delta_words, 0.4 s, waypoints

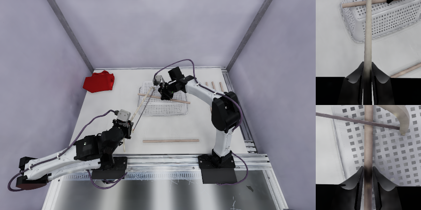R 16 736 496, -69 71 15, 21 0 98, 14. L -149 649 278, 35 36 86, 93 0 -37, 10. Camera 860, -1 86 51, 100 2 0

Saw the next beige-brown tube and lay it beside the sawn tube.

R right 0 close 14 L left 1 up 48 away 9 tipaway 9 ccw 2 tipright 3 close 10
